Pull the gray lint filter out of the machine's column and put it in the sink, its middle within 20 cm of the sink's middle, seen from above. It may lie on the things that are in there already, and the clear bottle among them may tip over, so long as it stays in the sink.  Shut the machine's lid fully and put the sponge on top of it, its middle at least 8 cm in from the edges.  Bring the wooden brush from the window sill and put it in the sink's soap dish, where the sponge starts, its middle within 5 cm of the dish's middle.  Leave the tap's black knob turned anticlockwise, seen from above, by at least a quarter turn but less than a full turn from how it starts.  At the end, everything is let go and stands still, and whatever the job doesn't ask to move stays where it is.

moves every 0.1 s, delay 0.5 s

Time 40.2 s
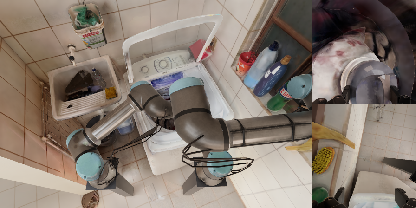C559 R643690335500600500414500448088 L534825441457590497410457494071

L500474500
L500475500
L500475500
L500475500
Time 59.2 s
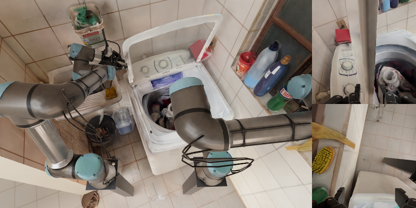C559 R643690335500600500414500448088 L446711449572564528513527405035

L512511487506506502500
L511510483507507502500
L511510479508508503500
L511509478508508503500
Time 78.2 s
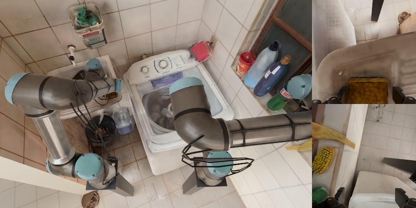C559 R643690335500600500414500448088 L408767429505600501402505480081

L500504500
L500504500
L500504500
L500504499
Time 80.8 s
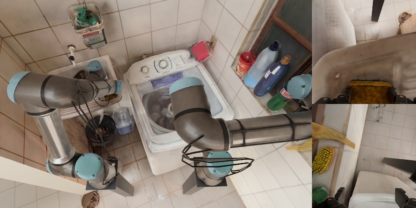C559 R643690335500600500414500448088 L408770429505600501402505479063

L500476501
L500475501
L500475502
L500476502
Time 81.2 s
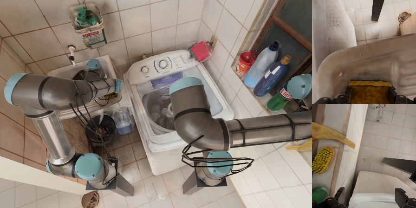C559 R643690335500600500414500448088 L409766429505600501402505479063

L500476502
L500476501
L500475501
L500475501
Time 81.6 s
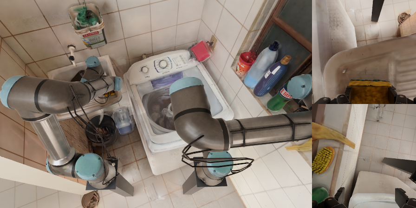C559 R643690335500600500414500448088 L409760429505600501402505479063

L500475501
L500474501
L500476501
L500476501
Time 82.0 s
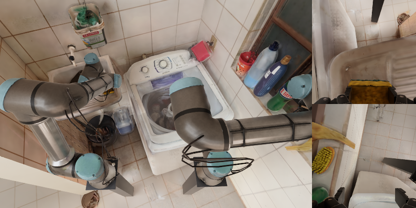C559 R643690335500600500414500448088 L409755429505600501402505479063

L500476501
L500475501
L500475501
L500475501
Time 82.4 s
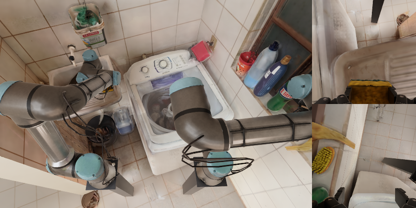C559 R643690335500600500414500448088 L409749429505600501402505479063

L500475501
L500476502
L500482502
L500488502
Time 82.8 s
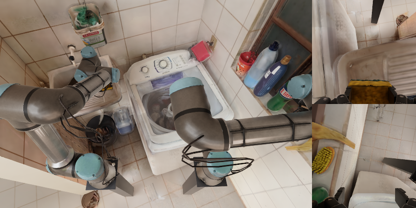C559 R643690335500600500414500448088 L409743429505600501402505479063

L500493501
L500496501
L500498501
hold
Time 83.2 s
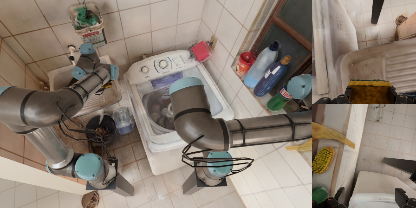C559 R643690335500600500414500448088 L409738429505600501402505479063

hold
hold
hold
L507505502
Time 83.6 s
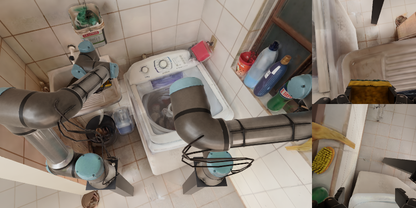C559 R643690335500600500414500448088 L409736429505600501402505479063

L526514508500500502490
L554529515501500504490
L589546521503500506490
L623562521506500508490
L605553515505500507490
L625562507507500507490
L593546501505499505490
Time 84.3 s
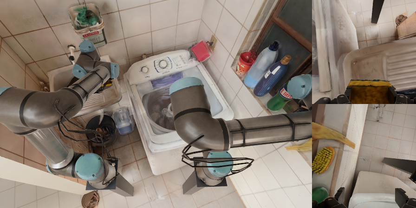C559 R643690335500600500414500448088 L411736430505600502402505480063

L614555492508499505490
L631563480510500504490
L608552481508500503490
L617557470509500502490
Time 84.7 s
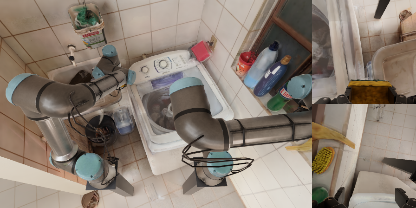C559 R643690335500600500414500448088 L434748436499600505402500480063

L613555462509500501490
L588543468507500500490
L580540466507500500490
L560531471506500500490
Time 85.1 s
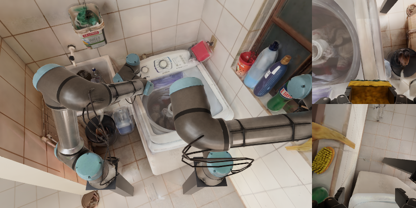C559 R643690335500600500414500448088 L461761436495599511402497480063

L541522479504500500490
L525514486
L513508492
L505505495
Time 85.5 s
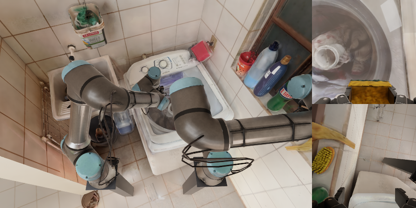C559 R643690335500600500414500448088 L488773429494598519402497480063

L502503497
L500502498
hold
hold
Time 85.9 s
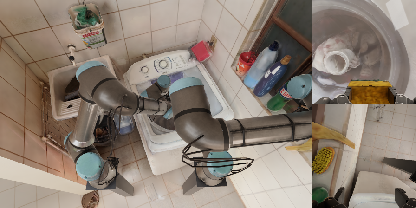C559 R643690335500600500414500448088 L500779424494597523402498480063

hold
hold
hold
hold
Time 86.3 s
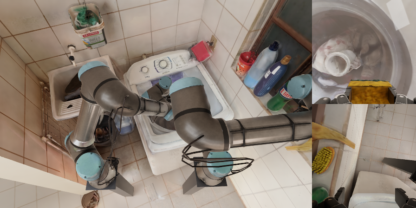C559 R643690335500600500414500448088 L501780423494597523402498480063

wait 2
L500499501500500500524
L500499500500500499524
L501499500500500499524
L501499500500500499524
L501497500500500500522
L500496500500500500505
L500490500
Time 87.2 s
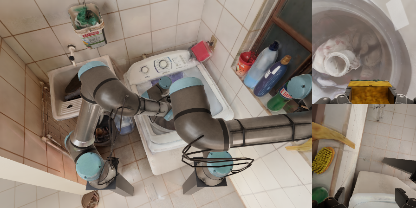C559 R643690335500600500414500448088 L501780423493597523402498480063

L500485500
L500480500
L500482500
L500480500500500500460
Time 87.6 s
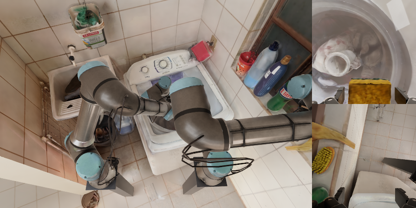C559 R643690335500600500414500448088 L501779423494597523402499480087

L500479500500500500460
L500478500500500500460
L500480500
L500486501500500500473
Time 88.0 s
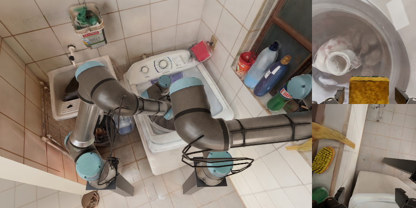C559 R643690335500600500414500448088 L501776423494597523402499480087

L500491501500500500488
L500495501
L500498500
hold
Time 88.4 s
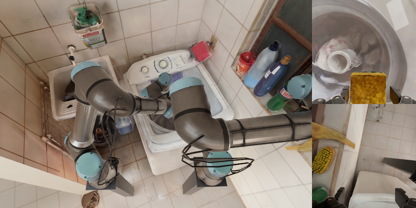C559 R643690335500600500414500448088 L501771423494597523402499480065

hold
hold
hold
L497499502500498500500
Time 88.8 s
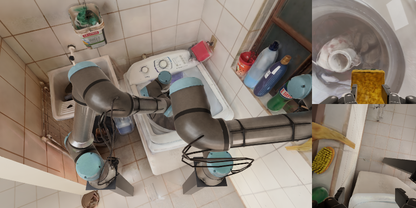C559 R643690335500600500414500448088 L501769423494597523402499480046

L488495507500493499500
L473488515499485497500
L453480524498475495500
L432472531496465492500
L411464537495455490500
L392457538495446488500
L411465529496456490500
